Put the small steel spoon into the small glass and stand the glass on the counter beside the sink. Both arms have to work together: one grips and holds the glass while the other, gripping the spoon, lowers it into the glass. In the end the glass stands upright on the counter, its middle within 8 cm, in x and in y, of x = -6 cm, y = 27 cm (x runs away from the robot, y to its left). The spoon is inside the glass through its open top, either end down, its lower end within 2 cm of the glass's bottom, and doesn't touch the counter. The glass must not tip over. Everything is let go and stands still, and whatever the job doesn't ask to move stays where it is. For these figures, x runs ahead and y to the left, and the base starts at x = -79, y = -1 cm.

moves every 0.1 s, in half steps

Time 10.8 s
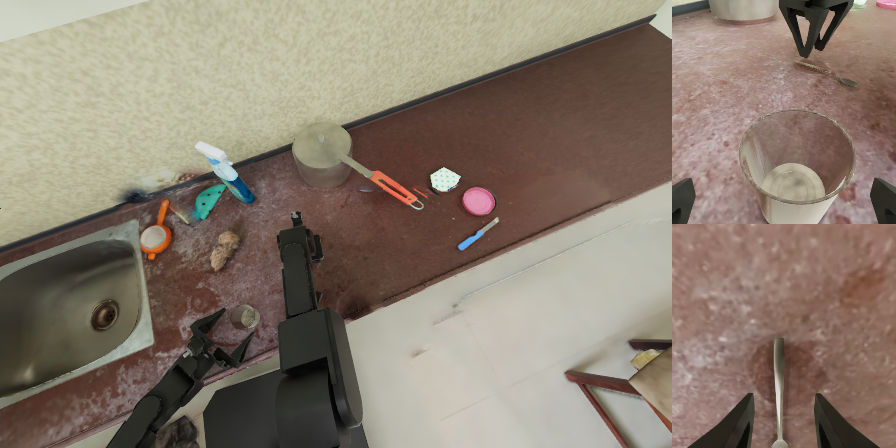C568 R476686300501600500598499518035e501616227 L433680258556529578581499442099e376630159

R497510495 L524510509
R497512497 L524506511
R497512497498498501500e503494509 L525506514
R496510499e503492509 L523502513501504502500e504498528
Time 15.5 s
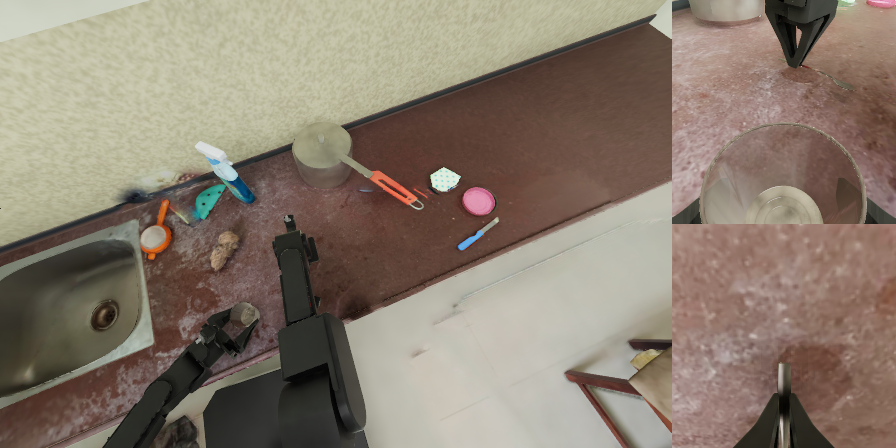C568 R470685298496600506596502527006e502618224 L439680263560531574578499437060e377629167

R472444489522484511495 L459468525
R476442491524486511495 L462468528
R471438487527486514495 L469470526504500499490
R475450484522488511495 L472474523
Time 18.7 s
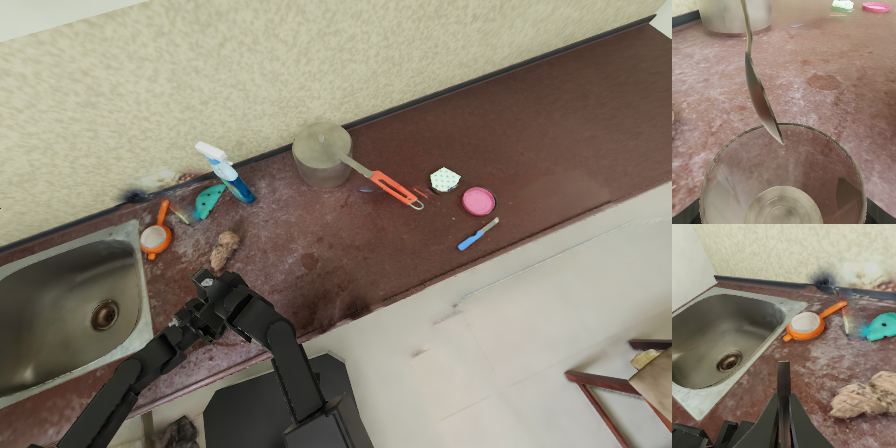C568 R422639277414526545551525582006e512625195 L427675271565530570573500432060e366625175

R505506497
R503504497
R503506497
R503504497
R503504497
R502502499
hold
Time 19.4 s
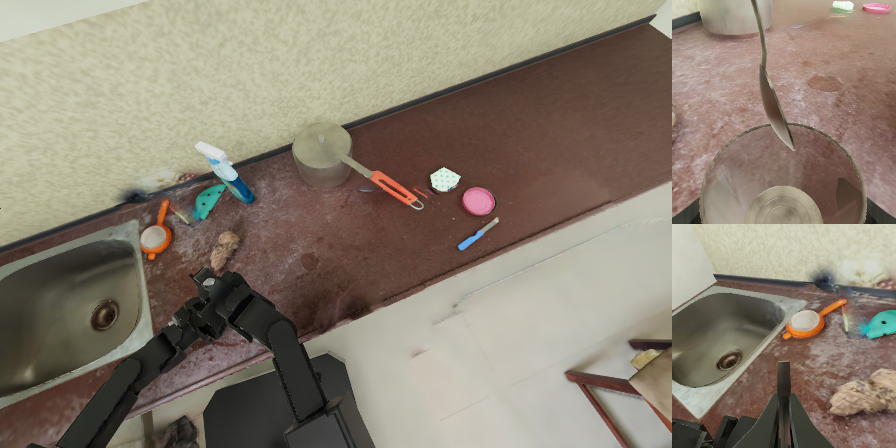C568 R422640277414526545551525582006e512625195 L427675271565529570573500432060e366625175

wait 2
R502520499
R503538497
R506560493
R506570493
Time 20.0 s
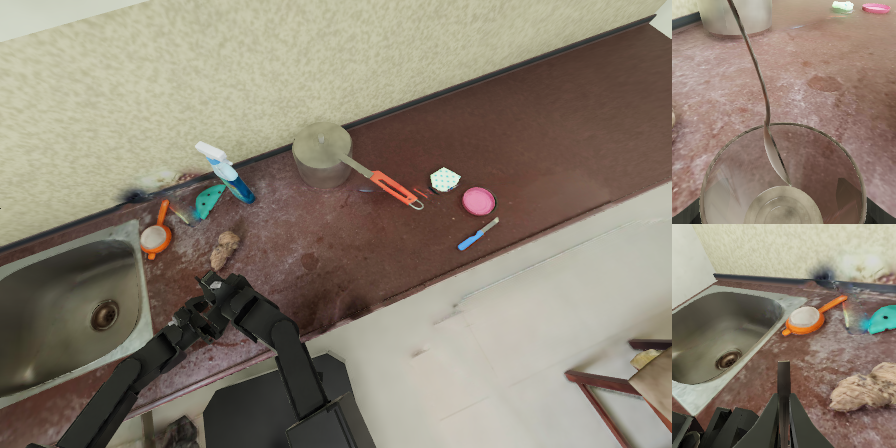C568 R423646276414524545550525583006e512625195 L427675271565529570573500432060e366625175

R506568493
R506562495
R502544499
R502536501
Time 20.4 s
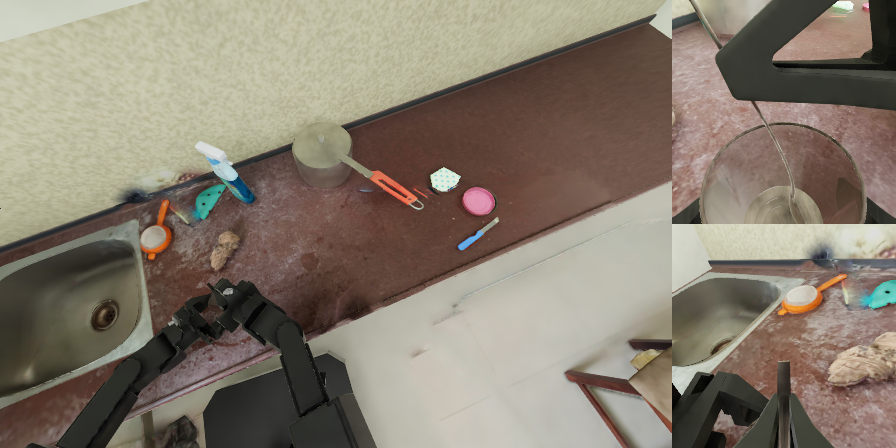C568 R424657274414526545551527582006e512625195 L427675271565529570573500432060e366625175

R499520504
R498512506
R496502505502500499517
R496498505502500499517
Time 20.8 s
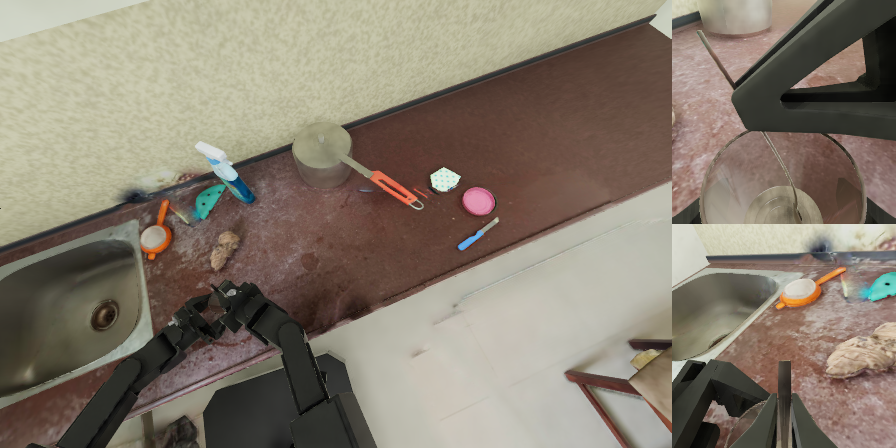C568 R424659274415527545551527582014e512625196 L427675271565529570573500432060e366625175

R494496505502500499513
R494496505
R494494505
R494494505
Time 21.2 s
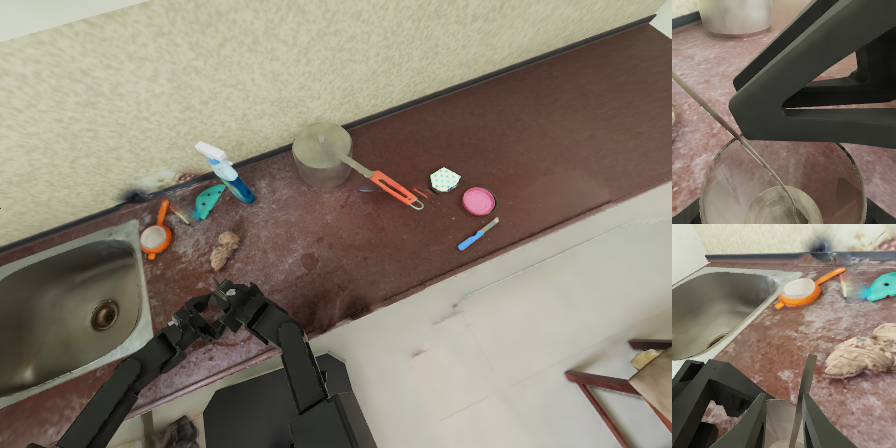C568 R424659275415527545551526582021e512625196 L427675271565529570573500432060e366625175

R495494503
R511488491 L494500500
R529482481 L487502500500496500490
R546480464 L465506506502490501490
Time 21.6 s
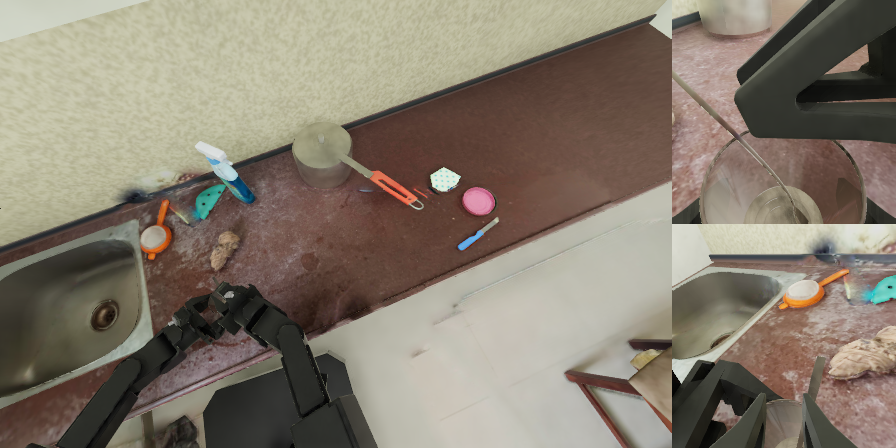C568 R425658272414527544550525583021e513625194 L427674271565529570573500432060e365625175

R564484454 L441510507500484500490
R552486467 L444514504498486501490
R537486476 L436514504497486503490
R530484478 L432510505498484501490
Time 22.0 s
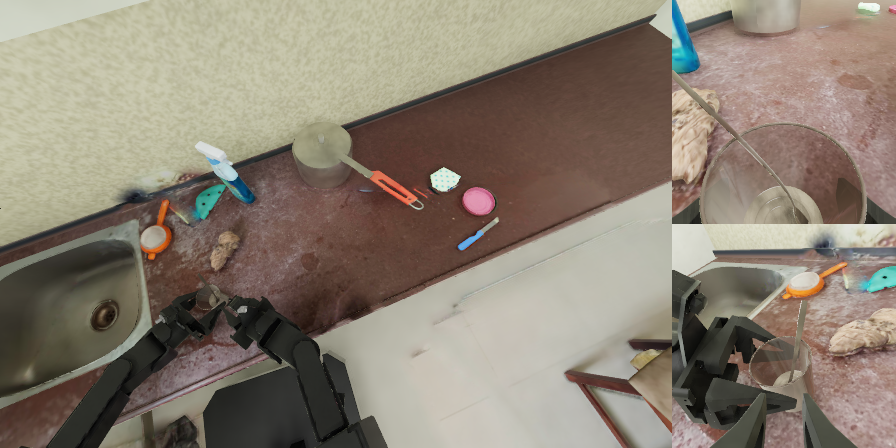C568 R433656266414528544550525583021e520623187 L417675274558529576579500439060e363625174

R529488480 L436508504500484500490
R529496480500502500539 L435514501500484500490
R523492486499502502539 L444518498498486499490
R522492490500500500525 L442522497496486501490
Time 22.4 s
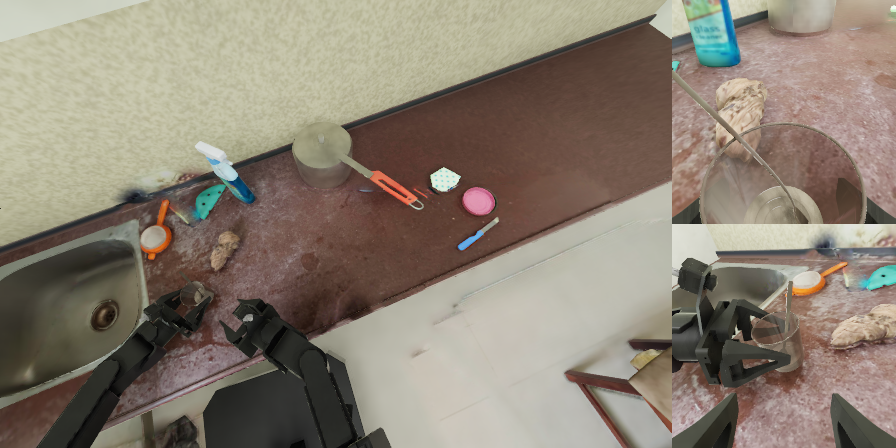C568 R436655262414527544550525583057e523621183 L406675276551528581585501447060e361624173

R519494493500500500506 L456518495496490501490
R516494496 L468520495498490501490
R514496496 L474522496500490500490
R514498496 L478528496498490499490
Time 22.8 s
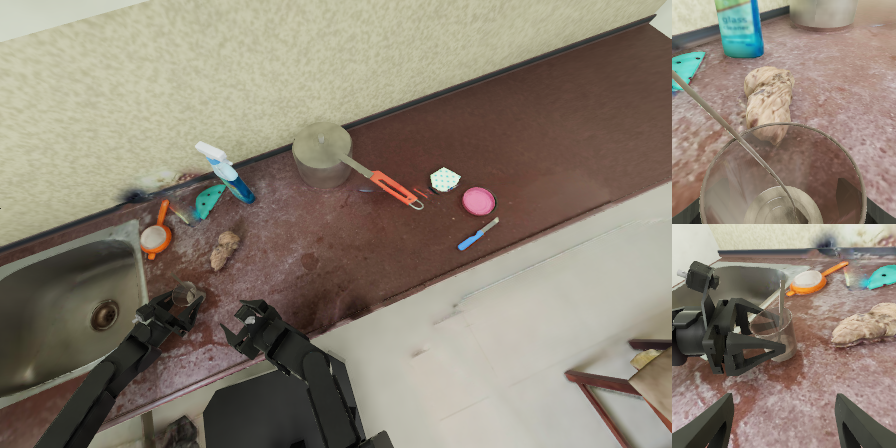C568 R437655261414527544550525583059e525621182 L399678277546528584588501452060e360624172

R514498496 L483528495496492501490
R513496498 L487522496498494501490
R513496498 L492514500500494500490
R513496498 L493514502
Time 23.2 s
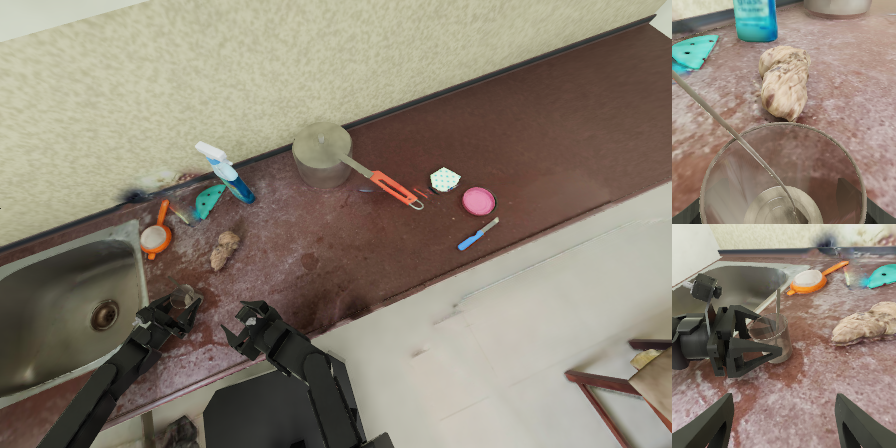C568 R438655261414528544550525583059e525621182 L396682276542529586590501456060e360624172

R513496498 L494512505498494499490
R513496498 L494508505
R513496500
R511498499
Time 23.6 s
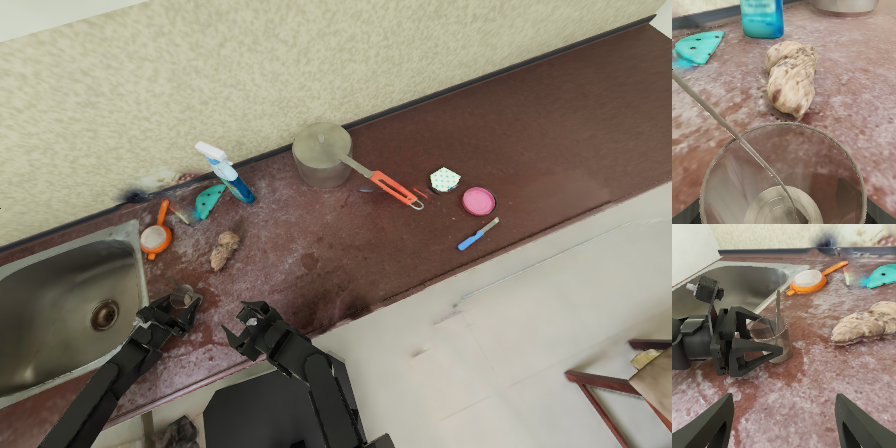C568 R438655260414527544550525583059e525621182 L395683276540530587591501458060e360624173

R511498499
R511498499
R508498500
hold
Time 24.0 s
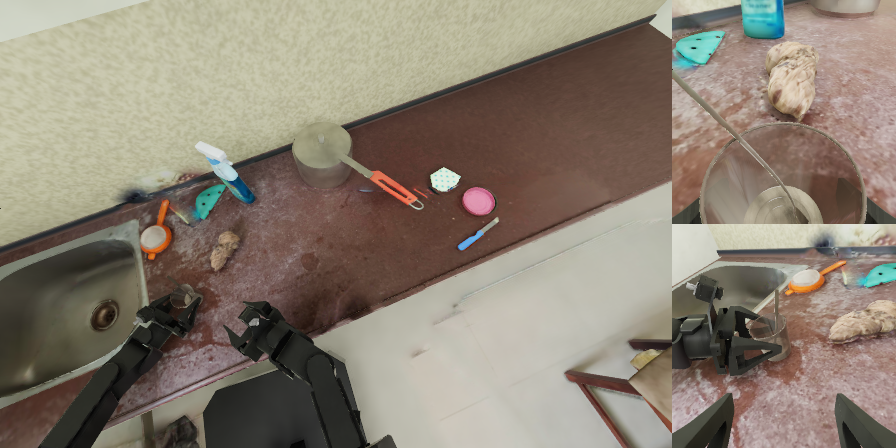C568 R439654260414527544551525582059e526620181 L395683276540529587591500458060e361624173

hold
hold
L500502500500500500540
L500502500500500500540
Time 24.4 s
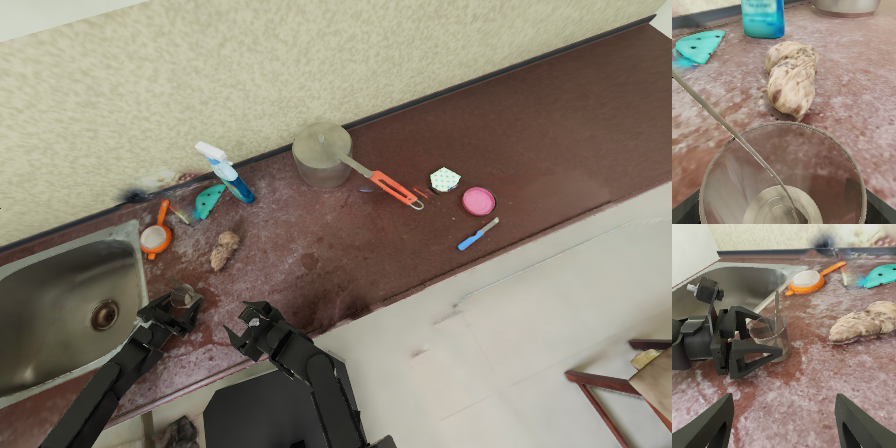C568 R439654260414527544551525582059e526620181 L395684276540530587591500458079e361624173

L500502500500500500530
L500500500502500501510
hold
hold
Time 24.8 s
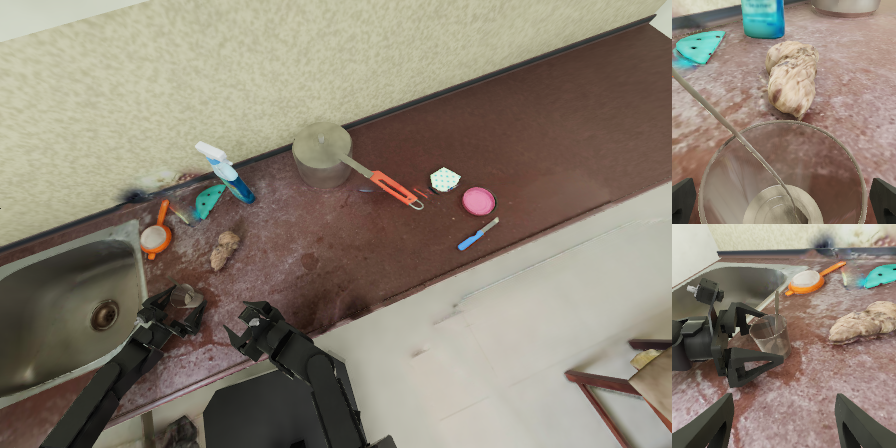C568 R439654260414527544551525582059e526620181 L395684276540529587591500458098e361624172

hold
L493496481
L484494464
L475476444
L464474433
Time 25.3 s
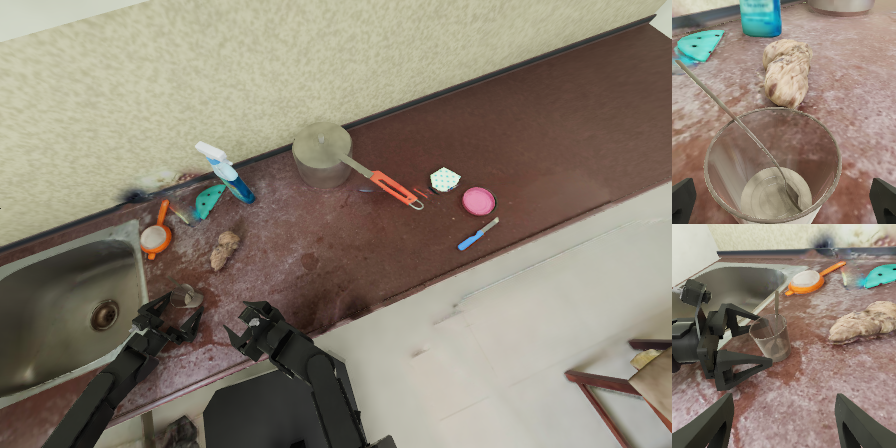C568 R439654260415527544551525582059e526620181 L393682270540530587591501458098e359625166

L467466444
L485468473
L481456465
L468448438
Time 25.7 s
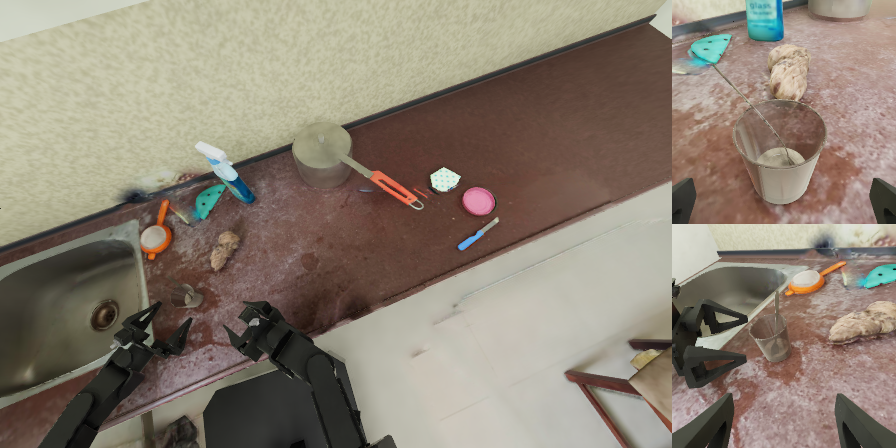C568 R439654260415527544551525582059e526620181 L389677263540529587591500458098e355625156

L471464445
L487482475
L499486502
L503484505
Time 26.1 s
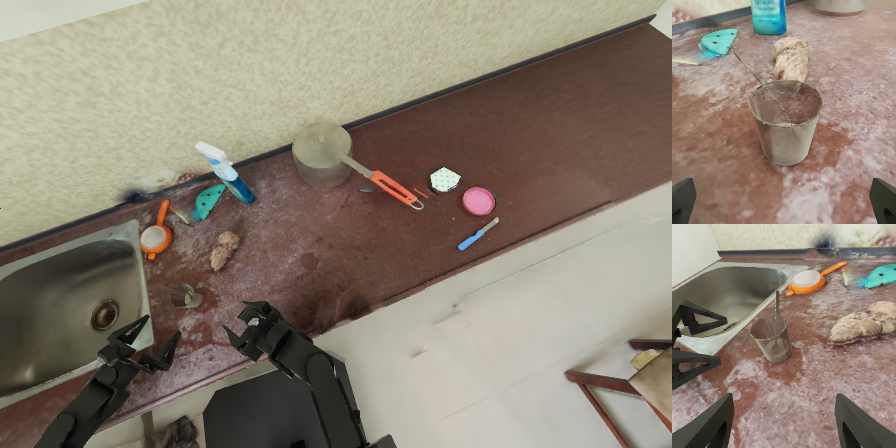C568 R439654260414527544550525583059e526620181 L386676256539531587591501459098e352623148

L501484504
L501488502
L500494500
hold
